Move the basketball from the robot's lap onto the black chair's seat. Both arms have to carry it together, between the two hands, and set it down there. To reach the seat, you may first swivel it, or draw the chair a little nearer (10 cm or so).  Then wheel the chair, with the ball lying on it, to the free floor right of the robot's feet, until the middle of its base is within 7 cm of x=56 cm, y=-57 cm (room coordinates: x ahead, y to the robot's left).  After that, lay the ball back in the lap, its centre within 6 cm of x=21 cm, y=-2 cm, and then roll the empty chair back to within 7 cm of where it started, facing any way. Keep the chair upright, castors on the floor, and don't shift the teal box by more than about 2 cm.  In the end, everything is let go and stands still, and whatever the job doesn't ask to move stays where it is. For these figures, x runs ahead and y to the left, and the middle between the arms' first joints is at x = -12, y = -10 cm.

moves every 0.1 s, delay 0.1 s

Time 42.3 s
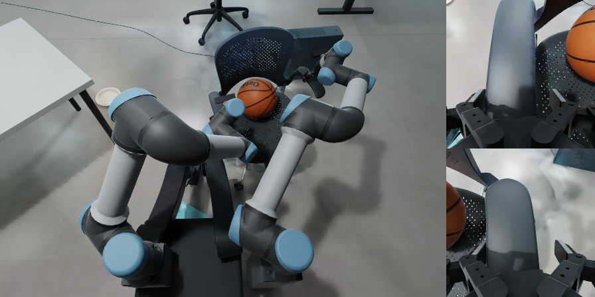C559 R621748513485593534592500538085 L503750447484585550595500532085

R503500500 L502502500
R504500499 L502501500
R505500499 L502501500
R506499499 L502500499
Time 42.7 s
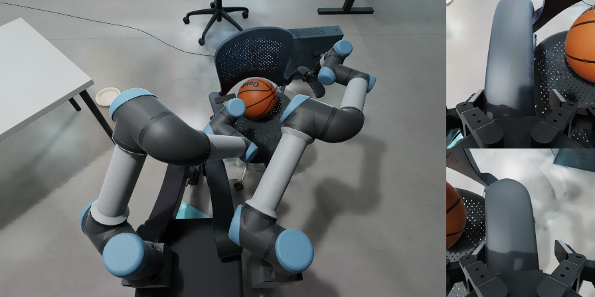C559 R621748513485593534592501538085 L504750447483585550595500532085

R506499499 L502501499
R505499499 L502501500
R506499499 L502500500
R506499499 L502500500
R505499499 L502500500
R505499499 L502500500
R506499499 L502500500
R505499499 L502500500
R501499497 L496500498
R496499495 L491500496
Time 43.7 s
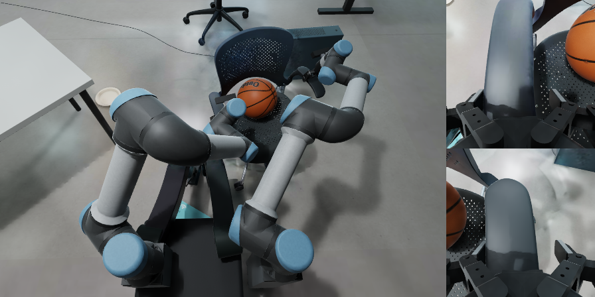C559 R621748513485593534592501539085 L504750447483585550595500532085

R492499494 L486500494
R491497496 L487500495
R494496498 L489500496
R498495500 L491500497
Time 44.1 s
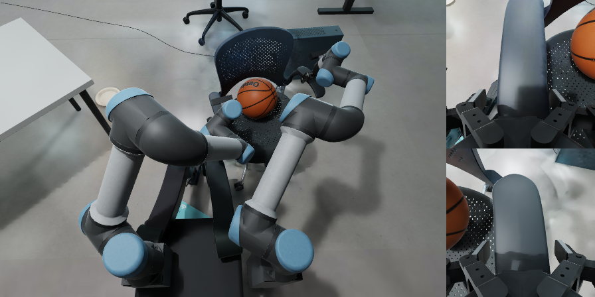C559 R618749511485593534592501538085 L500750445483585550595500532085

R500496497501501499500 L490499503500501500500
R500496493501503499500 L487500508500503501500
R501496490500505500500 L485500512500505501500
R502494491500506500500 L485500511500505501500
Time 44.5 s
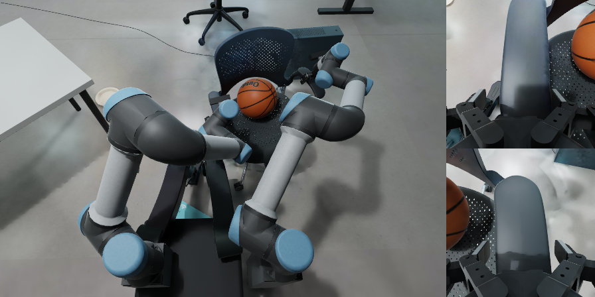C559 R618749509487593535594500535085 L497750447485585551596500528085

R502495491500506500500 L485500512499505501500
R501495490501506499500 L485501513499505501500
R501495489500506499500 L485501514500505501500
R501494491500505499500 L487501513500504501500
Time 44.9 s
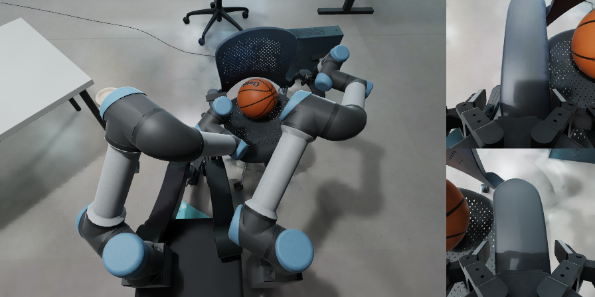C559 R618749506489593536596500528085 L494750451489585552598500521085

R501495491500505500500 L487501513500504501500
R501495491501505500500 L487501514500505500500
R501495489501506500500 L486501514500505500500
R501495491501505499500 L487501513500505501500
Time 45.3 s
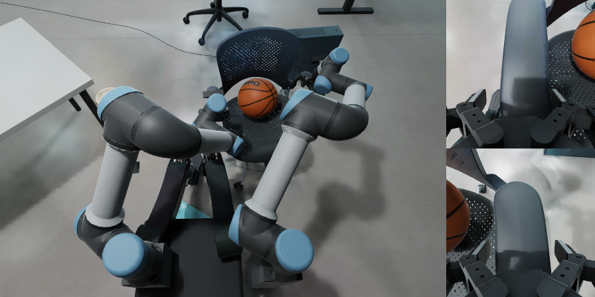C559 R619749502491593536598501522085 L491750455493585553599499514085

R501495490500505499500 L487501514500504501500
R501495490500506500500 L487501515500505501500
R500495489500506500500 L487501516500505500500
R500495491501506500500 L488501513500504501500
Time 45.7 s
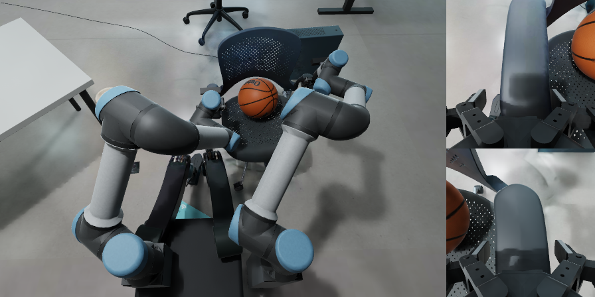C559 R619749499494593537599501515085 L488750460496585553600500507085

R500495491500505499500 L488501514500504501500
R500495491500506499500 L488501515500504501500
R500495490500506499500 L487501517500505500500
R499495491501505500500 L489501514500504500500
